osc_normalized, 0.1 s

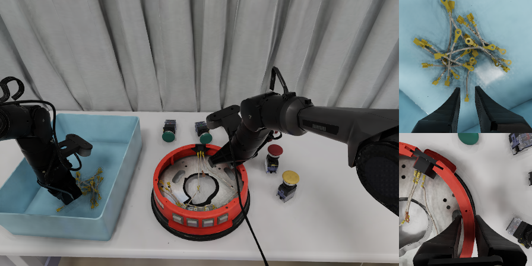R 452 -102 62, 32 12 -94, 47 -88 5, 18. L 374 295 31, -2 1 -100, -60 -80 1, 19. Camera -2 -16 552, 75 0 -66, -1 -100 -1

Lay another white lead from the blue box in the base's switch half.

[0.000, 0.000, 0.000, 0.000, 0.000, 0.000, 0.75, 0.003, -0.005, -0.023, 0.000, 0.000, 0.000, 0.60]
